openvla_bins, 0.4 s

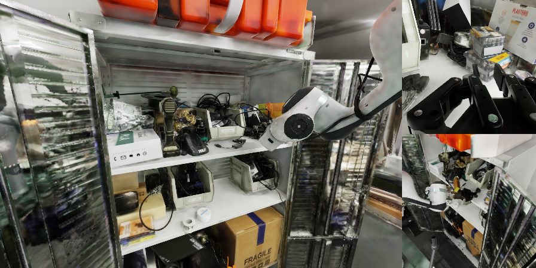R 324 -19 761, 20 1 98, 98 -1 -20, 27. Camera 545, 0 -98 -21

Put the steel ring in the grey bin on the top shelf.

149 140 139 137 137 130 80
